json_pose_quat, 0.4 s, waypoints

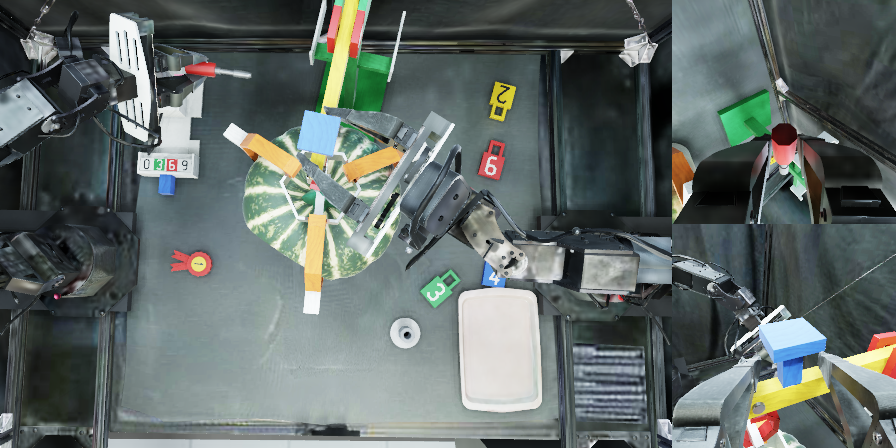R 125 15 421, 53 85 4, 84 -53 12, 46. L 271 194 255, 53 -48 -69, 73 -16 67, 17. Camera 0 -2 853, 9 0 -100, 1 -100 0
{"right": {"position": [0.125, 0.015, 0.421], "rotation": [0.310, -0.584, -0.373, -0.651], "gripper": 0.046}, "left": {"position": [0.271, 0.194, 0.255], "rotation": [0.380, 0.757, 0.524, 0.089], "gripper": 0.017}}

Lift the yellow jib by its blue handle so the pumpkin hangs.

{"right": {"position": [0.125, 0.014, 0.423], "rotation": [0.313, -0.585, -0.369, -0.650], "gripper": 0.047}, "left": {"position": [0.267, 0.133, 0.391], "rotation": [0.539, 0.730, 0.392, 0.151], "gripper": 0.002}}
